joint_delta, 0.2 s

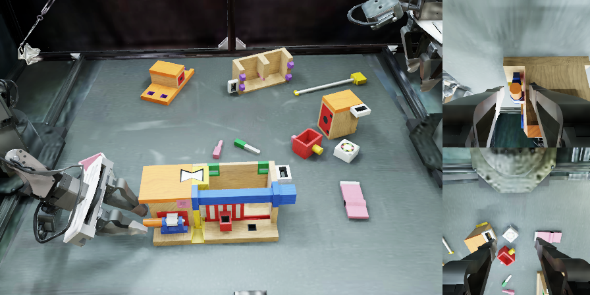R joints 0 -40 38 1 90 2, -4 -313 208, 0 0 -100, -100 1 0, 49. L joints -50 2 53 83 33 55, -183 159 53, 2 -69 -72, 100 2 0, 27. Camera -562 8 586, 72 3 -70, 1 -100 -3

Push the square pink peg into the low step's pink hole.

R500500500500500500501 L465444521432523550501
